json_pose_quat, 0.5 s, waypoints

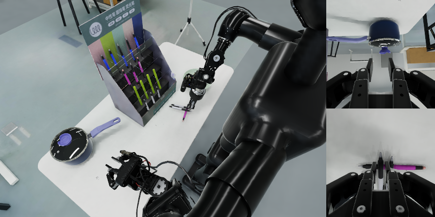R 296 -98 35, 13 4 -99, -30 95 0, 18. L 365 413 209, 87 8 -49, -7 100 4, 30. Camera 103 451 860, 32 -45 -84, -82 -58 0
{"right": {"position": [0.296, -0.098, 0.035], "rotation": [0.066, -0.152, 0.986, 0.012], "gripper": 0.018}, "left": {"position": [0.365, 0.413, 0.209], "rotation": [0.504, -0.020, 0.863, 0.034], "gripper": 0.030}}

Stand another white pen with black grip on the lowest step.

{"right": {"position": [0.295, -0.099, 0.021], "rotation": [0.067, -0.154, 0.986, 0.010], "gripper": 0.017}}
